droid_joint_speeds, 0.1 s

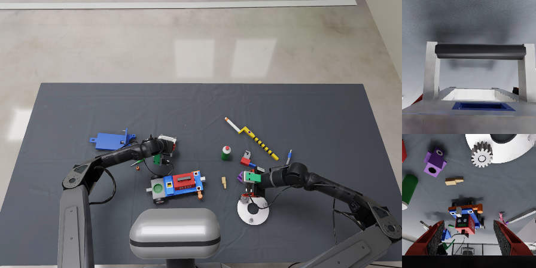R joints 28 111 -52 4 -48 -31, 359 -235 161, 11 61 -78, -99 12 -4, 74. L joints -23 162 -94 44 65 118, 588 98 74, 48 -14 -87, 25 97 -1, 82. Camera 65 -30 1208, 45 -3 -89, -3 -100 2

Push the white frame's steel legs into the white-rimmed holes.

[0.00, 0.00, 0.00, 0.00, 0.00, 0.00, 0.23, 0.03, 0.00, -0.03, 0.01, -0.02, 0.01, 0.58]
